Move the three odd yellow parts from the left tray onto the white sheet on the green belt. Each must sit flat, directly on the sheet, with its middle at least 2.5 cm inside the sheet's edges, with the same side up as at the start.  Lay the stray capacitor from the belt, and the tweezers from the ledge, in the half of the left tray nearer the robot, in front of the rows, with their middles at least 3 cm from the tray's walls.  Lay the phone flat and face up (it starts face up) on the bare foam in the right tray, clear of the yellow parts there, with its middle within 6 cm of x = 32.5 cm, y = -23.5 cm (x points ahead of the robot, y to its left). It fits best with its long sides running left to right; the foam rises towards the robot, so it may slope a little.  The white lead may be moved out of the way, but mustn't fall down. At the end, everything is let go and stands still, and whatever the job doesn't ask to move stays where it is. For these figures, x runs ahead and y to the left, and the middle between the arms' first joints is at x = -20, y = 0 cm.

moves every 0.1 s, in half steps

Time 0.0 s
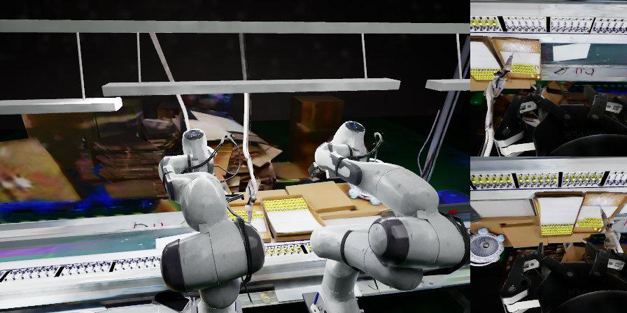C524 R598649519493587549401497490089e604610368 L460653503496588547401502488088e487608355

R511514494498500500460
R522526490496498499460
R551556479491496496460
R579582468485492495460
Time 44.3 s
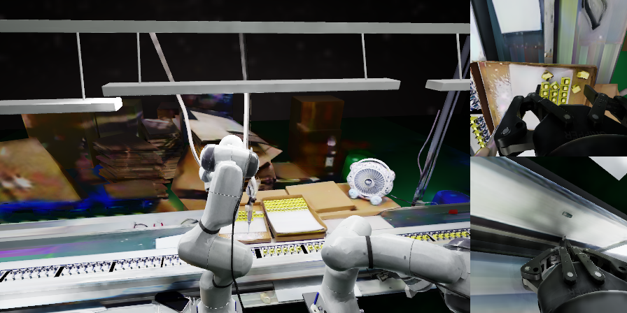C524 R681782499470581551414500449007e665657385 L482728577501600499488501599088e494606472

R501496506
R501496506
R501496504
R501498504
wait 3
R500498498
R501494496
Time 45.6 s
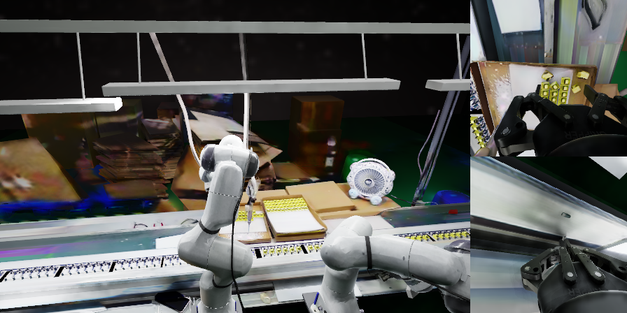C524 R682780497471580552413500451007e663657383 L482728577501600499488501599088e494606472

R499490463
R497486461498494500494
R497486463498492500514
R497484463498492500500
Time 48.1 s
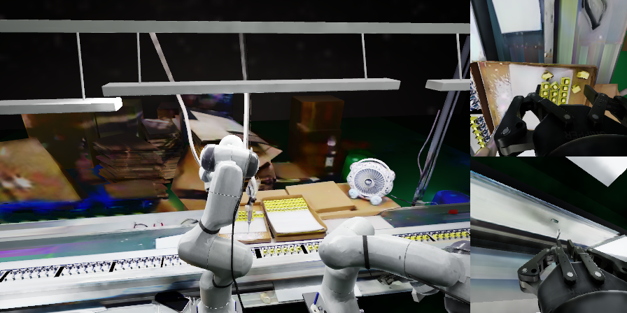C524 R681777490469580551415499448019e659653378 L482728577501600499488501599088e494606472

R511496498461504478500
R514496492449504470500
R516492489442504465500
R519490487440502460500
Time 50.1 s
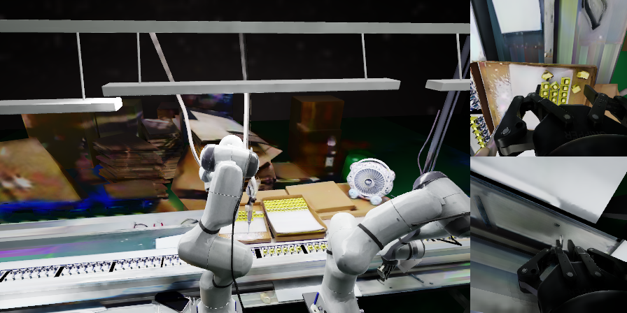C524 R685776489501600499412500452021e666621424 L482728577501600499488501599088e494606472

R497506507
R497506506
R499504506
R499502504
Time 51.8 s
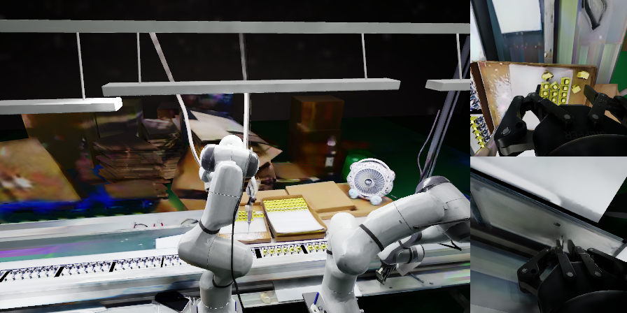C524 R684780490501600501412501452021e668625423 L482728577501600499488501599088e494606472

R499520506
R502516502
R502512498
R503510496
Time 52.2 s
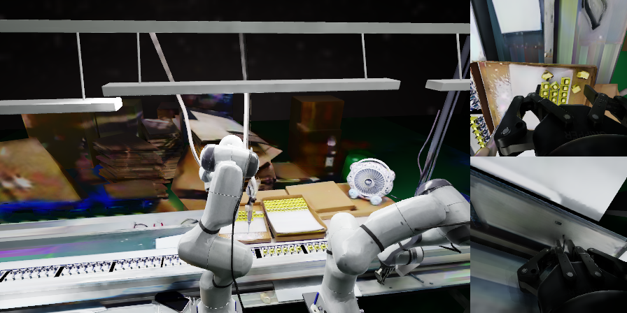C524 R684782491500600501412500452021e669627423 L482728577501600499488501599088e494606472

R503510496e506516489
R501512496e506518489
R501510496
R500506498
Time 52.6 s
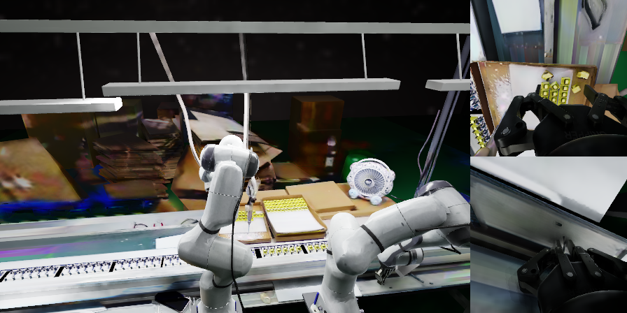C524 R684783491500600501413501452021e670629422 L482728577501600499488501599088e494606472

R500504498
R500504498
R500504498
hold
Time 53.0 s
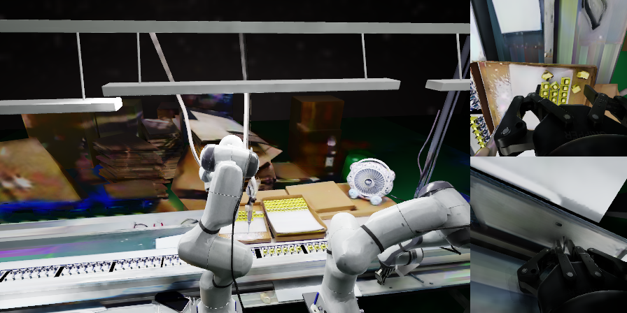C524 R684783491500600500412500452021e670629422 L482728577501600499488501599088e494606472

hold
hold
hold
hold
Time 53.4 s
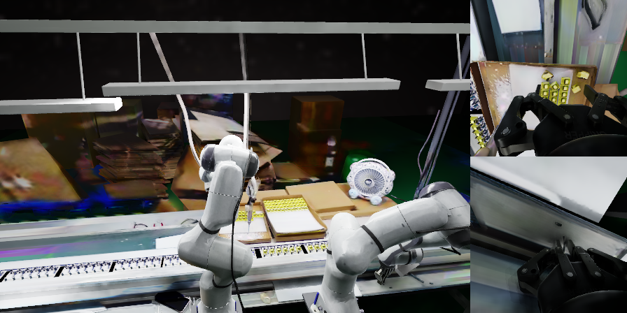C524 R684783491500600499412500452021e670629421 L482728577501600499488501599088e494606472

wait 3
R500500500
R500498500
R500498500500500500485
R500498500500500500486
R500498500500500500486
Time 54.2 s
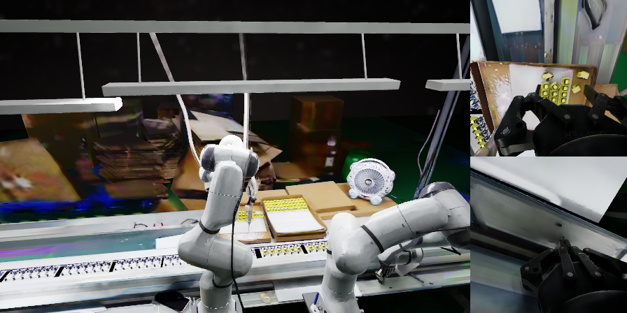C524 R684783491500600499412500452007e670629421 L482728577501600499488501599088e494606472

R498496500
hold
R498496500
R498496500
R498496500
R498496500
R498496500
R498496500
R498496500
R498496500
R498496500
R498496500
R498496500
R498496500
R498496500
R498496500
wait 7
R500490498
R500482498
R501468494
R500456488
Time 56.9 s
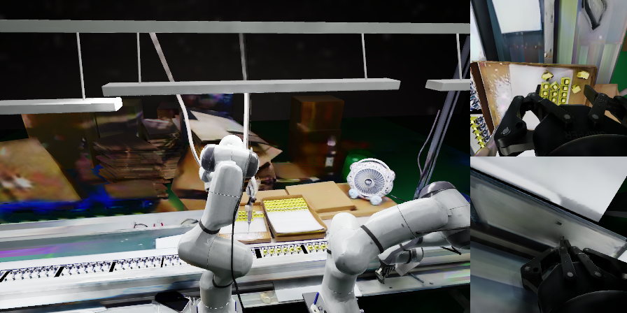C524 R684781491500600500412500452007e669628420 L482728577501600499488501599088e494606472

R501454484
R502456480
R501468484
R498482487
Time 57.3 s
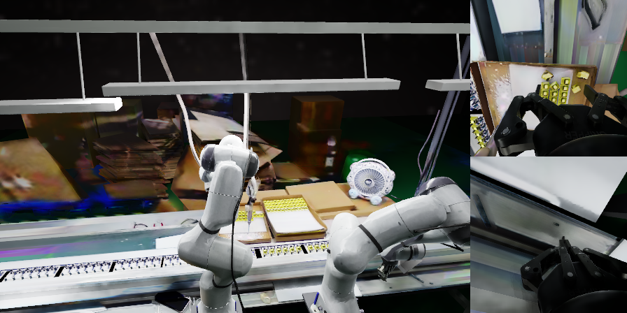C524 R684775489501600500412500452007e667623418 L482728577501600499488501599088e494606472

R497492493
R496496497
R498498502
hold
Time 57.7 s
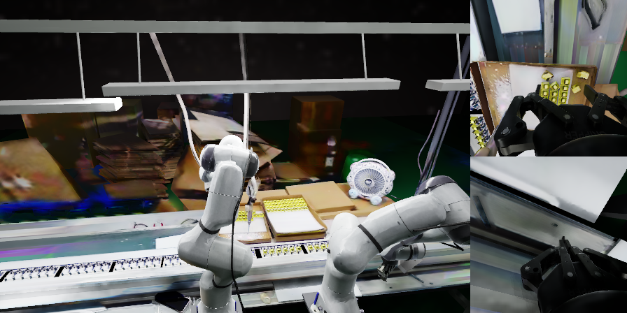C524 R684775489500600500412500452007e666622418 L482728577501600499488501599088e494606472

hold
hold
hold
hold
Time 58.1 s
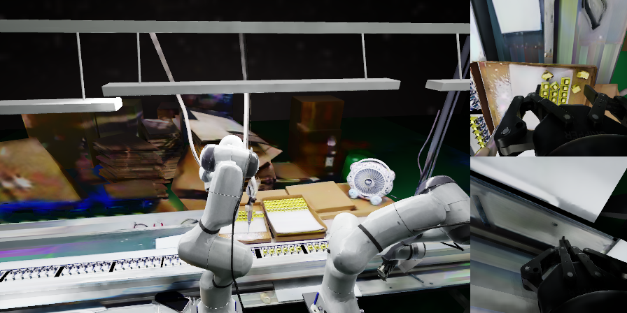C524 R684775489500600500412500452007e666622418 L482728577501600499488501599088e494606472

R502480498
R502462498
R501416494
R500376488
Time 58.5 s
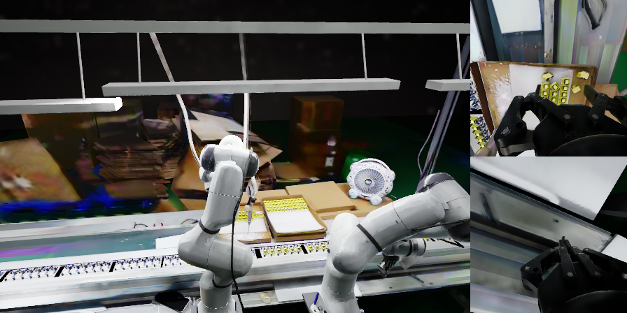C524 R684768491498600502412499452007e662617417 L482728577501600499488501599088e494606472

R500340478
R498322465493498495500
R467328467493498495500e347370471
R442348473493500495500e346390473
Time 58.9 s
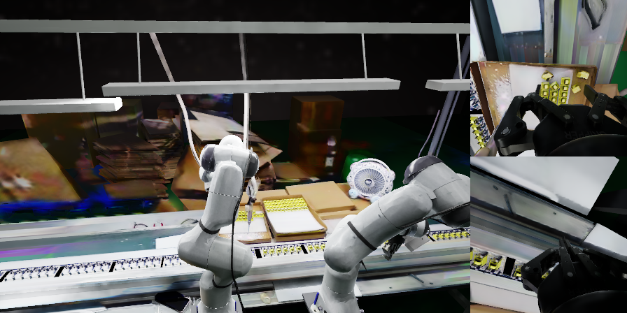C524 R684745492498600504412500452007e648602413 L482728577501600499488501599088e494606472

R443402477493500497500
R413436496498502500500
R388454520506504503500
R360456541511506506500
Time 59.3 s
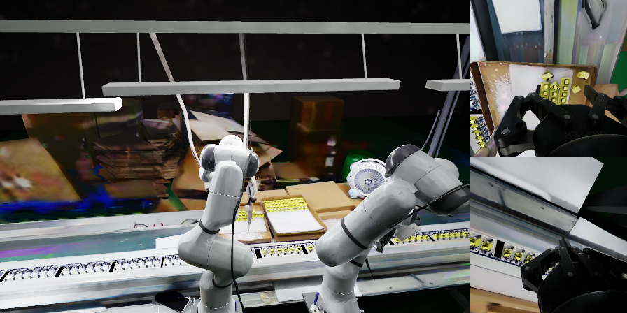C524 R668731492499600501413500451007e630591410 L482728577501600499488501599088e494606472

R348456553513510507500
R343452564517512507500
R342446574521512508500
R340440580525512509500
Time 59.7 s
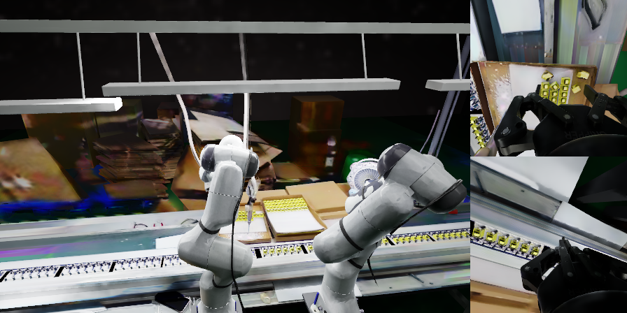C524 R643729498497600502412499452007e624589408 L482728577501600499488501599088e494606472

R340434582527512509500
R338434581529512509500
R334436581529514509500
R329440578526512511500
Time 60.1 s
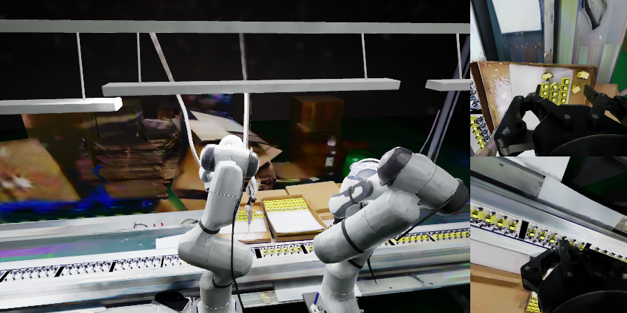C524 R618724506495599510411500455007e624590406 L482728577501600499488501599088e494606472

R325444577524512511500
R323452575522510510500
R321456574522510510500
R322468570521510510500
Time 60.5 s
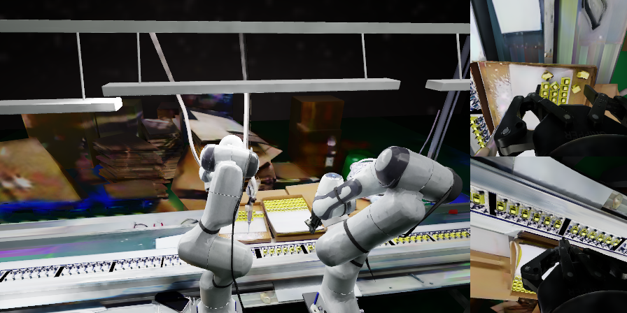C524 R591720513491598519409500458007e623588412 L482728577501600499488501599088e494606472

R325478567519510508500
R325486567517510507500
R324490571517510505500
R322490578517510505500
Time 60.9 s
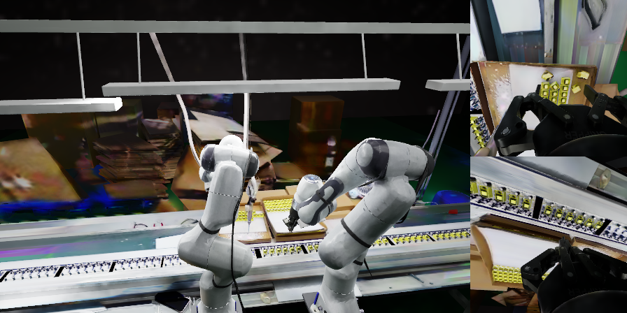C524 R566720517488596525408499461007e613583427 L482728577501600499488501599088e494606472

R317488584517508505500
R328518592515508505500
R339544598515506505500
R380572597511504504500
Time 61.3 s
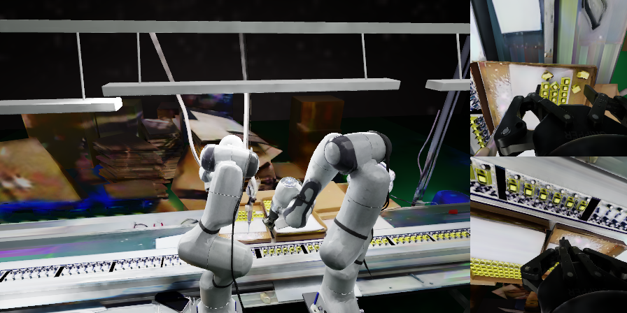C524 R545724522488595530407500463007e595582441 L482728577501600499488501599088e494606472

R414592598509504504500e329566643
R445582589507502503500
R457562579510498502500
R459534566510496502500
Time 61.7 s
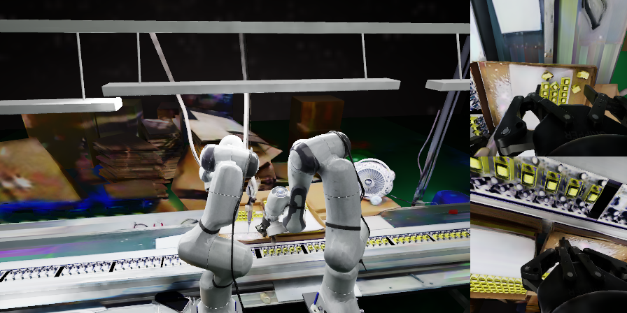C524 R538742531489595530406500465007e571592461 L482728577501600499488501599088e494606472

R461512554509498504500
R465494546509498506500
R470482541509500506500
R473482536509500506500
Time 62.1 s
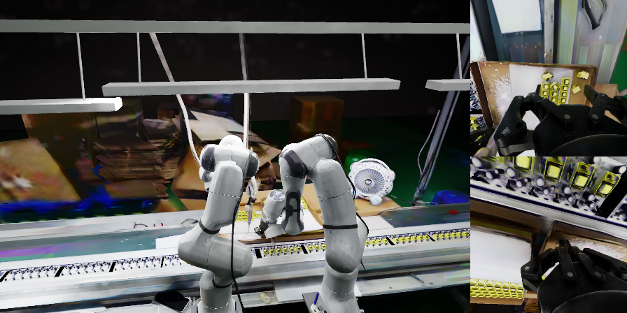C524 R537746533489594531407501464007e564597464 L482728577501600499488501599088e494606472

R474486532507500505500
R472486529507500505500
R474484528506502503500
R474484528506502503500
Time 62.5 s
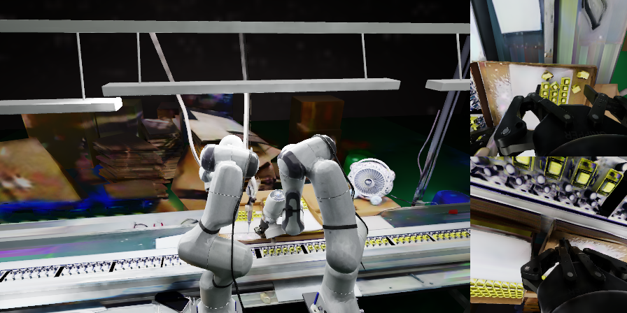C524 R536746534488594532407500464007e562598465 L482728577501600499488501599088e494606472

R475484526506502503500
R475484526506502503500
R475484526506502503500
R477484522506500503500
R483484517
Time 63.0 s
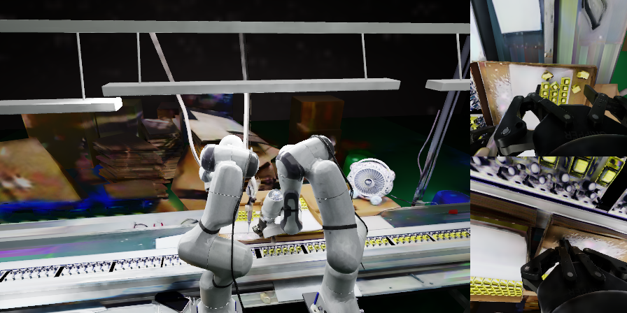C524 R534746537488594533407500464007e561598464 L482728577501600499488501599088e494606472

R490486508
R497488504
R502492498
R503494496
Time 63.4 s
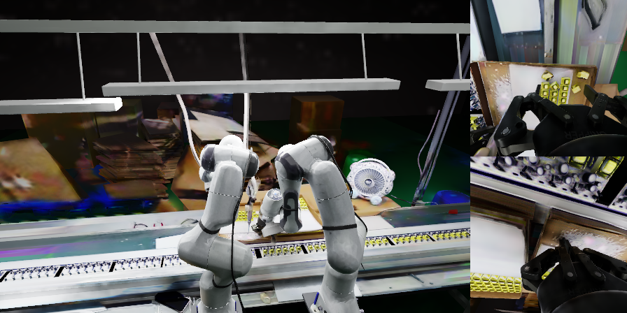C524 R533745538487593534407501464007e560599464 L482728577501600499488501599088e494606472

R501494496
R501496494
R501496494
R501496494
R501496494
R501496494
R501496494
R501496494
R501496494
R501496496
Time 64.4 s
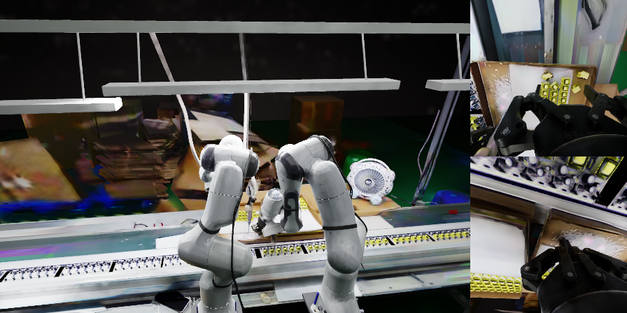C524 R533744537487593534407500464007e560598464 L482728576501600499488501599088e494606472

hold
hold
hold
hold
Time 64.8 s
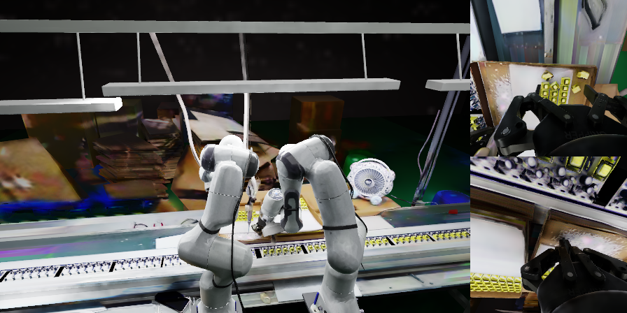C524 R533744537486593534407499464007e561598464 L482728576501600499488501599088e494606472

hold
hold
hold
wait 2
R502502502500500498518
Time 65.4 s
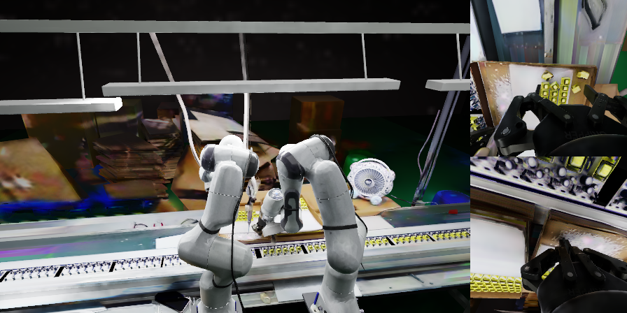C524 R533744537486593534407499464007e561598464 L482728576501600499488501599088e494606472

R502502502500500498518
R502502502500500498517
R502502502500500498505
hold
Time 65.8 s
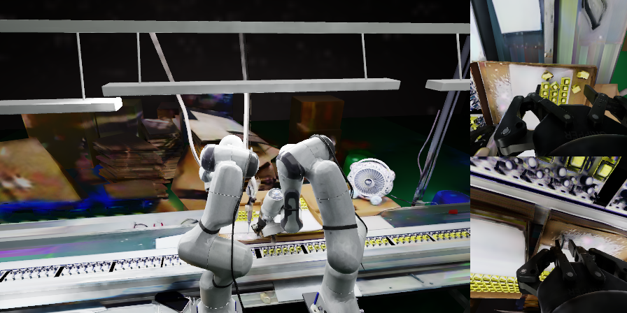C524 R533744537486593534407499464024e561598464 L482728576501600499488501599088e494606472

hold
hold
hold
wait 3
R501480496
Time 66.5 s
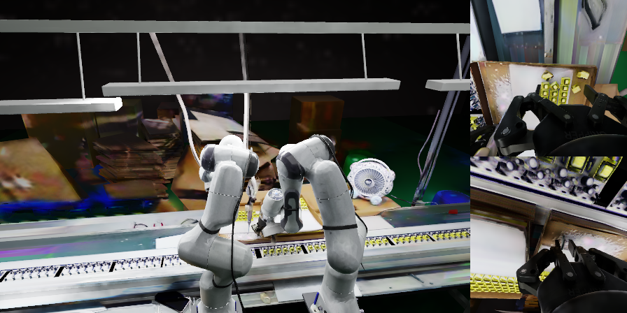C524 R534744537487593534407500465024e562597463 L482728576501600499488501599088e494606472

R504462489
R514418470
R525378452
R566354443
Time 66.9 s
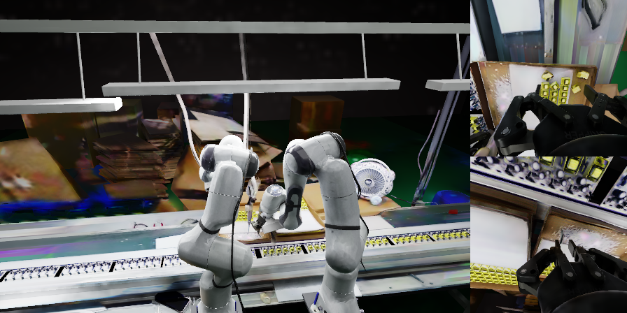C524 R534736536489593535407503464024e573592458 L482728576501600499488501599088e494606472

R603342438499500506500
R640364437499500508500
R652392437496502509500
R638422449496502509500
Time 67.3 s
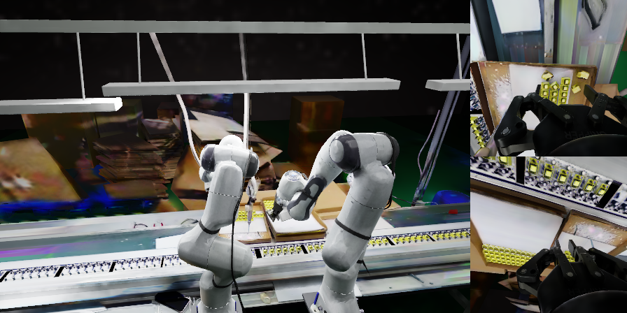C524 R555716532490593535407504464024e602583439 L482728576501600499488501599088e494606472

R618440459496502509500
R579458470498502510500
R551470479499502508500
R523482486499502508500
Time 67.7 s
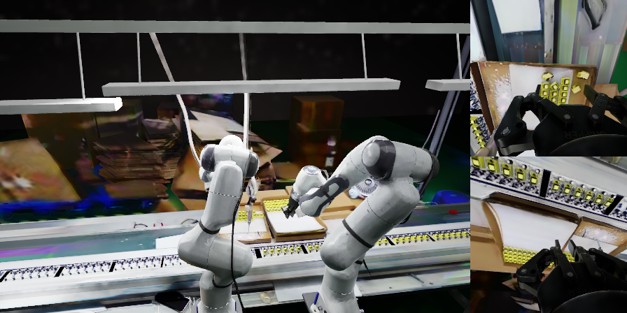C524 R569709529489593535407502464024e620585424 L482728576501600499488501599088e494606472

R506492491499502506500
R499498496
hold
hold
hold
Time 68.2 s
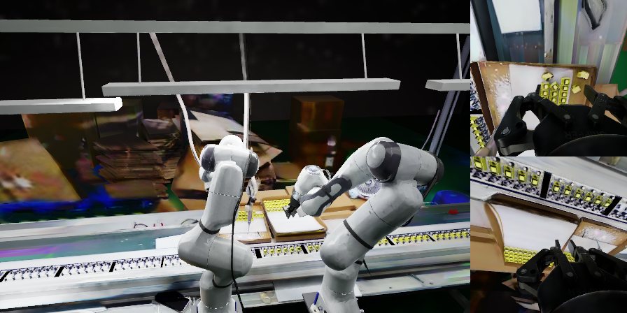C524 R570709528488593534407502464024e622586422 L482728576501600499488501599088e494606472

R516498499 L500504492500496500462
R535494500497504504500 L501510484500492500462
R575486504497506504500 L503514474500490500463
R609478504496510501500 L504516468502488500480
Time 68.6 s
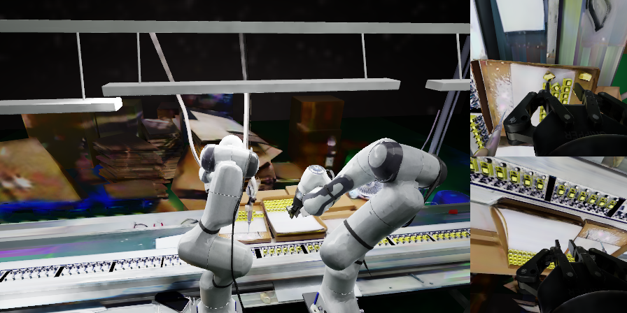C524 R576710528489594533406501466024e624587420 L482730575501600498484502599053e494606472

R639468508496512501500 L506516467502486500495
R655458511497514504500 L509512463504486501500
R662454514497516504500 L509508463504486499500
R664454515497516504500 L509506465504488499500
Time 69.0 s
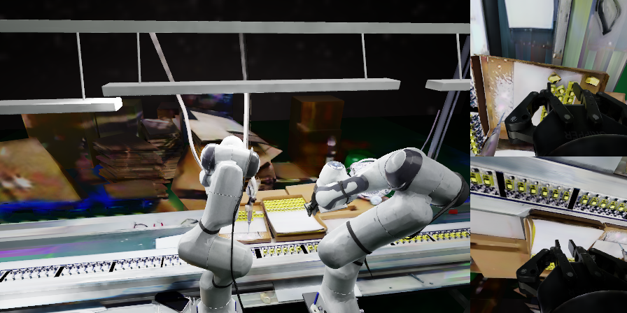C524 R600706529491595530404500472024e631592409 L482733571500600498477502597050e495605471

R664456517496516501500 L505500472502492498500
R666460517496514499500 L506496481502494498500
R667462519494514499500 L504492489
R671462522494516497500 L505492493
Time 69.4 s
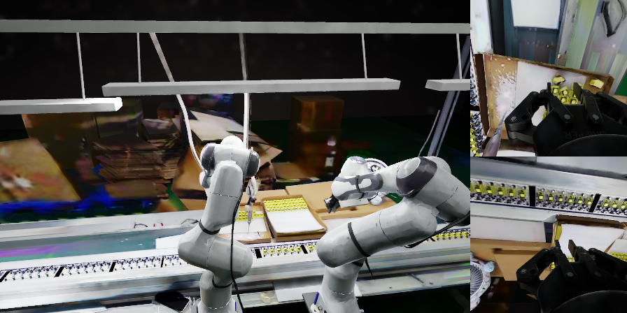C524 R625702530493596528402499479024e635597402 L482734569501600498475502597050e495604470

R669462522494516497500 L505492493
R669462524494516497500 L503494493
R649466522494514497500 L503494493
R632470523495512495500 L501496494
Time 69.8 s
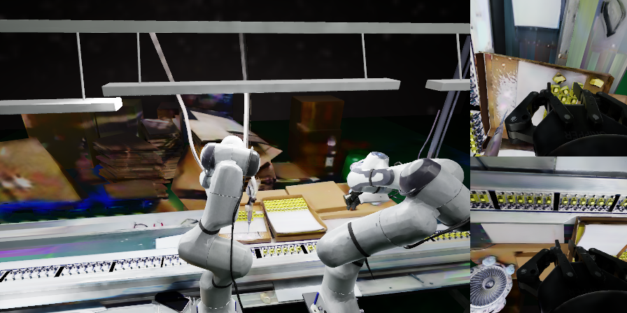C524 R649698530494596527401498486024e637598401 L483733568500600499475501597050e495603469

R595476524495510495500 L500496498
R570480525495508495500
R544484525495504493500
R530486522495502493500 L502502502
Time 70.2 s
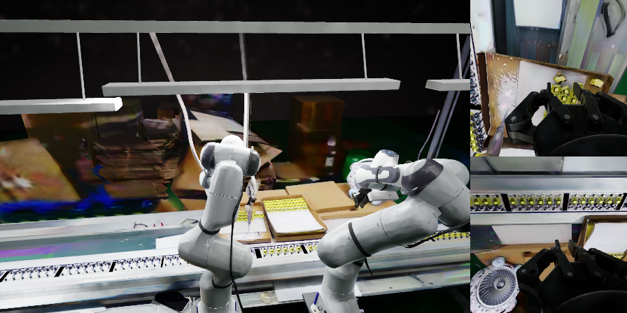C524 R657697531494596527401497489024e639599402 L483732568501600499474501597050e495602469

R523488521495502493500 L502504502
R521490518495504493500e483476535 L502502502
R521490518495504493500
R523490517496504491500
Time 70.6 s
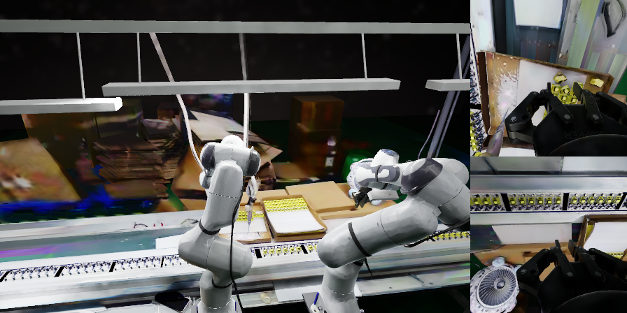C524 R657696532494596526401497489024e639598403 L483732568501600499474501596050e495602469

R521492516496502491500
R514496511497502493500 L500502502
R507498505 L500502502
hold
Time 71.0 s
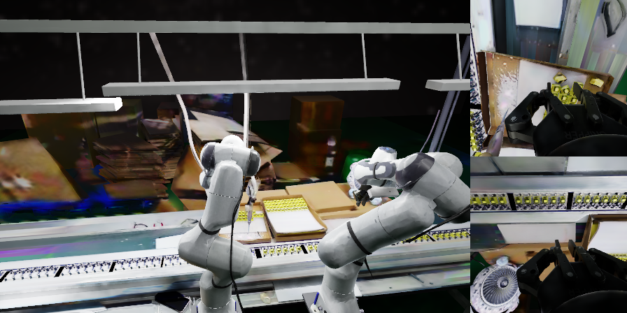C524 R660695533498597524401500490024e637596407 L483732568501600499474501596050e495602469

L500502502
L500502502
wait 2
L499516506
L499528508
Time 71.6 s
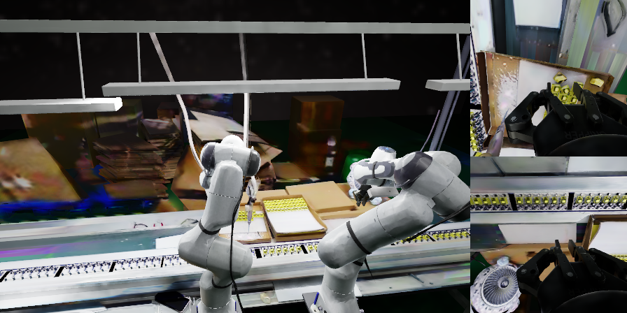C524 R660695533498597524401501490024e636595407 L483733568501600500474501597050e495603469

L498542510
R496500499 L500550510
R494500499 L502540511
R492500499 L502536511
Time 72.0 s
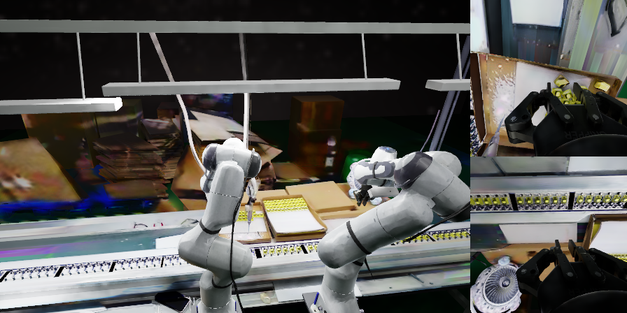C524 R661695533498597524400501490024e636595407 L483739568500600499474501597050e496605471

R492500499 L502530511
R492500499 L500522512
R494500499 L500522510
L500522510
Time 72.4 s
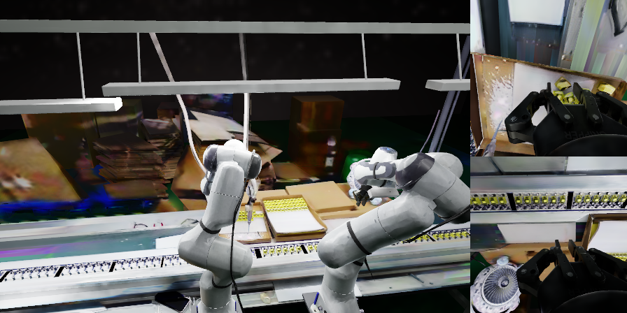C524 R660695533497597525400500490024e637596406 L483742567500600499474501597050e497607473

L502522511
L502524511
L502524509
L502520509
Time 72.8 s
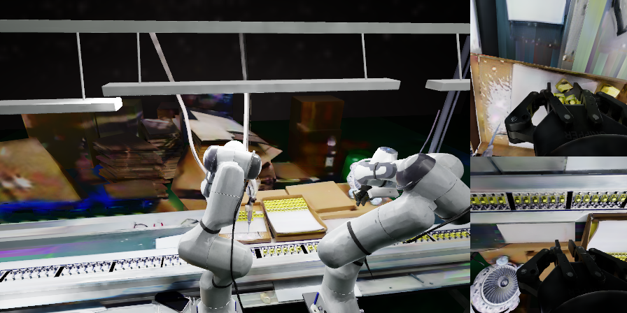C524 R659695533497597525400499490024e637596406 L483744567500600500474500597050e497608474

L502514511
L502508511
L502506511
L502504511
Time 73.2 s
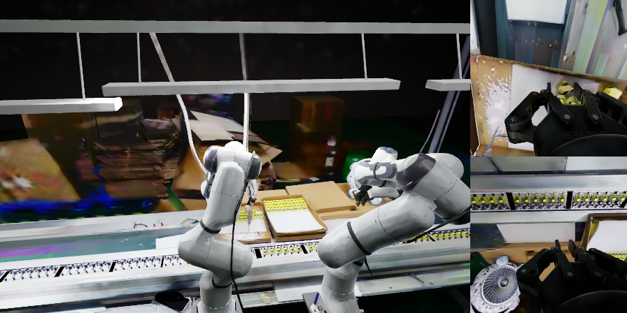C524 R659695533497597525400499490024e637596406 L483746567500600499474501597050e497609474

L502504511
L502504511
L500504508
L501504506
